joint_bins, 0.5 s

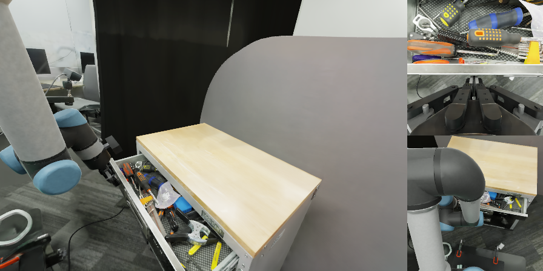R joints -166 -54 139 -194 -95 13, 420 226 -71, 34 1 -94, 2 -100 0, 1. Camera 316 -367 383, 61 68 -40, 77 -63 9

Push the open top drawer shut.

126 134 119 121 127 125 0
